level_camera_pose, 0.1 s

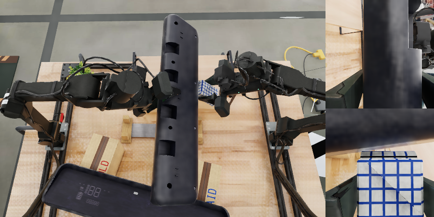R 130 735 390, -83 55 12, 18 7 98, 54. L 23 639 326, 85 45 28, 48 -88 -3, 55. Camera 1015, 0 91 41, 100 0 0
R533684348417555512518507598054 L506660331585545528548412497055

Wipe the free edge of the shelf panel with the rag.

R533683352417554512518506598040 L506660331585545527548412497040
